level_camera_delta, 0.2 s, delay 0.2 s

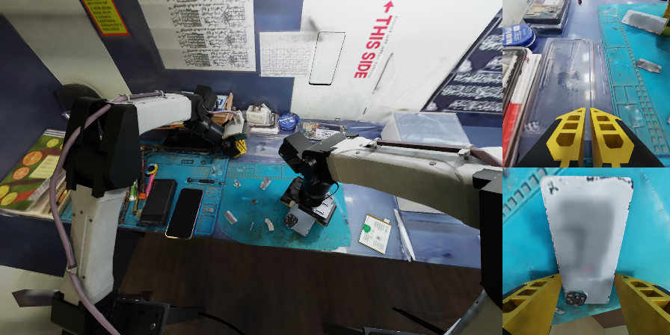R 114 545 213, 0 100 -1, 83 0 -56, 67. L -55 545 417, 72 69 -9, -12 0 -99, 4. Camera 560, -4 84 54, 100 5 0

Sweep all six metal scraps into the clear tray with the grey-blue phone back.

R502487501501500499480 L497488501500500503496
